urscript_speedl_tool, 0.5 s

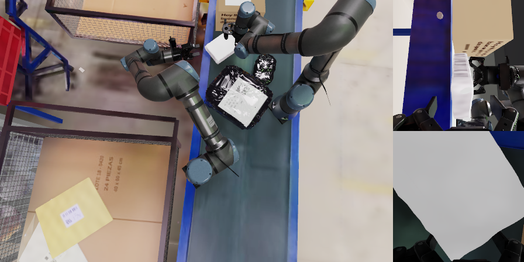R 235 1250 737, 0 100 0, -3 0 100, 88. L 19 1243 706, 98 -1 21, -1 -100 0, 87. Camera 1662, 0 99 17, 100 0 0

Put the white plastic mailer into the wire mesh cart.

speedl(in_tool([0.056, 0.001, -0.001, 0.00, -0.02, -0.02]), a=5) # right
rq_move(0) # right
speedl(in_tool([0.000, -0.001, 0.001, -0.01, 0.00, 0.00]), a=5) # left
rq_move(1) # left
